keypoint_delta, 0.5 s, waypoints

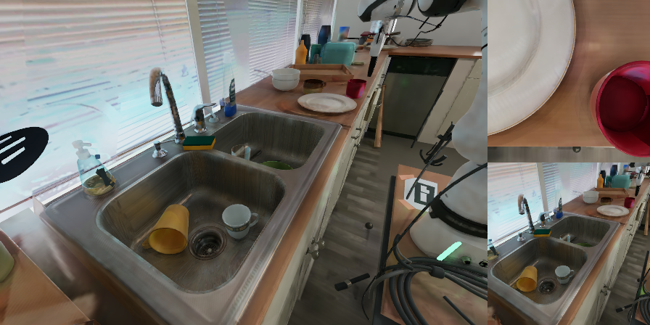R 583 247 1052, 2 100 2, 52 -3 85, 40. Camera 381, -2 58 82, 100 4 0

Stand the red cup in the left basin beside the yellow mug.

R511499513497500496501500504
